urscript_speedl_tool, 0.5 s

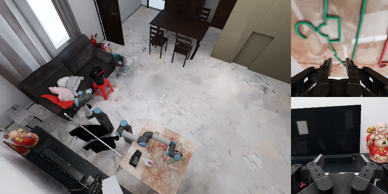R -1186 2132 1088, -48 6 -88, -88 5 48, 72. L 504 2285 438, 33 85 41, -80 2 60, 30. Camera 3115, 0 85 52, 100 0 0

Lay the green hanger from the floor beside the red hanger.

speedl(in_tool([0.000, 0.000, 0.000, 0.00, 0.00, 0.00]), a=5) # right
rq_move(38) # right
speedl(in_tool([0.001, -0.001, 0.001, 0.00, 0.00, 0.00]), a=5) # left
rq_move(166) # left
